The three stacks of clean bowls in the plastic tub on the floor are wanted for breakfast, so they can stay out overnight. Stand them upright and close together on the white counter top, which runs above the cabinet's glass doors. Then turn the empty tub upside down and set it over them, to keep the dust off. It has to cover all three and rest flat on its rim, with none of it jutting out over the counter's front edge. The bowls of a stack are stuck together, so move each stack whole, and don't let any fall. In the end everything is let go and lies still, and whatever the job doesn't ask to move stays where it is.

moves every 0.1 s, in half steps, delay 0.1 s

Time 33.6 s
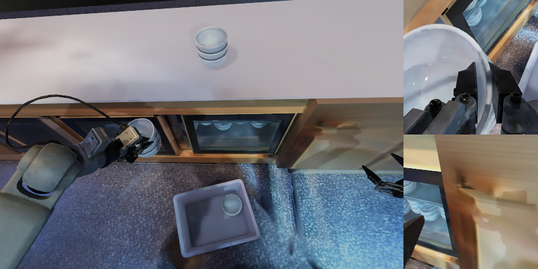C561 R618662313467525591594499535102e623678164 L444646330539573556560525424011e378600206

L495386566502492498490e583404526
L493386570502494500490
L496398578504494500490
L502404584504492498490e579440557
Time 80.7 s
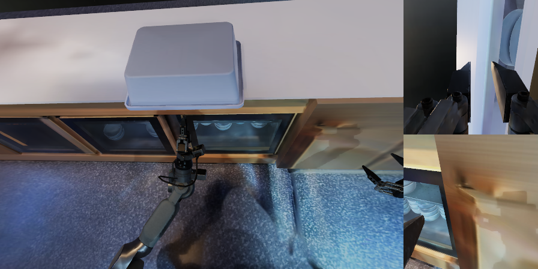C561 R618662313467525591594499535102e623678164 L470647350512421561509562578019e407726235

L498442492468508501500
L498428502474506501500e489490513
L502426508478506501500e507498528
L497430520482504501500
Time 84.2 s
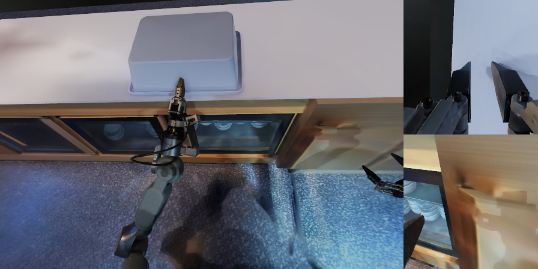C561 R618662313467525591594499535102e623678164 L471627374519446582511584552019e412721253

L500504502
L499504476498500500531
L498504448500500500531
L495496434502500500523
L495490442502500500507
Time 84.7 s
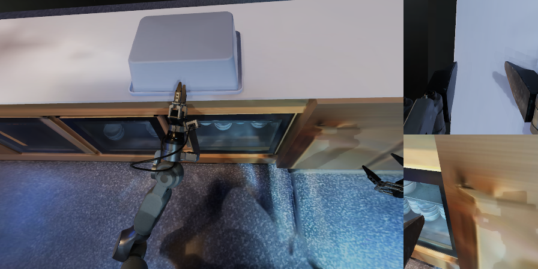C561 R618662313467525591594499535102e623678164 L471629369519448583512585551046e411722250

L496488452
L497490470
L495492474
L493492474e507510482
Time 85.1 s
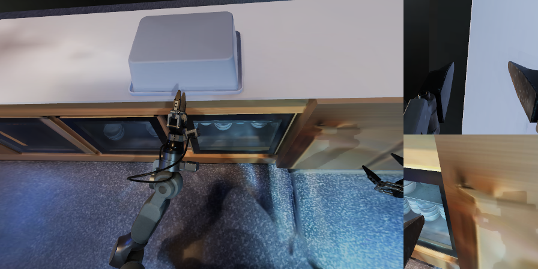C561 R618662313467525591594499535102e623678164 L471628361519448583512585551049e408723245

L495490474e509512484
L497490478
L497492478
L497492478
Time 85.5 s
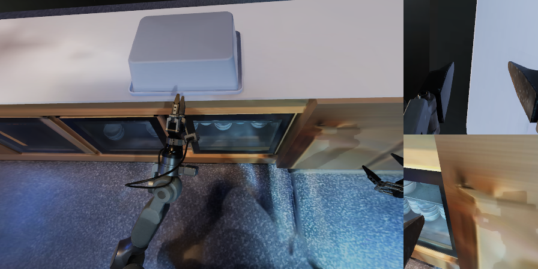C561 R618662313467525591594499535102e623678164 L470628358519448583512585551049e409724242

L497492480
L495492482
L495492488e508506494
L496492494e510506498
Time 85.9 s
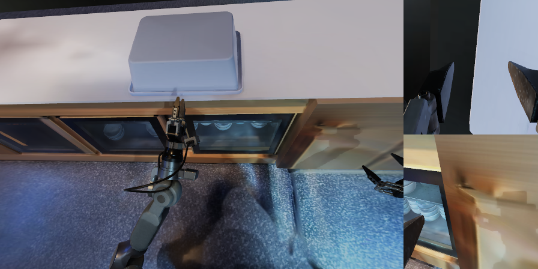C561 R618662313467525591594499535102e623678164 L470628355519448583512585551049e409725240

L498492496
L498492496
L498492494
L498492494
L500494496
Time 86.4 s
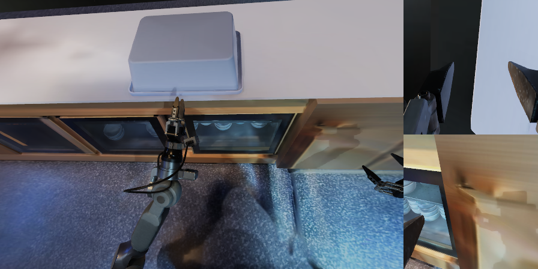C561 R618662313467525591594499535102e623678164 L470628355519448583512585551049e410725239

L500496498
L500496498
L500496498
L500496498
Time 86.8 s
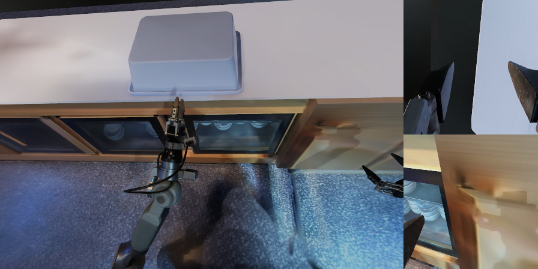C561 R618662313467525591594499535102e623678164 L470628355519448583512585551049e410725239

L500496498
L500496498
L500496498
hold
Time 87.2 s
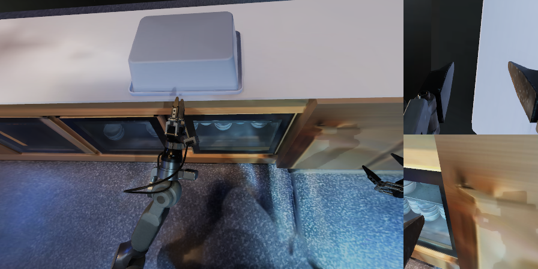C561 R618662313467525591594499535102e623678164 L470628355519447583512585551049e410725239

hold
hold
hold
hold
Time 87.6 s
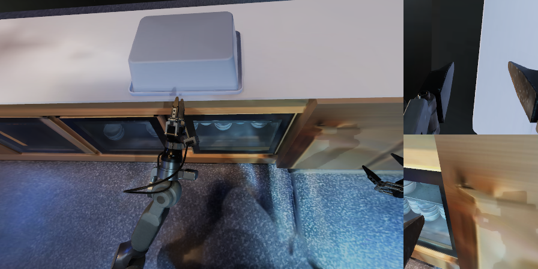C561 R618662313467525591594499535102e623678164 L470627354519447583512585551049e410725240

done
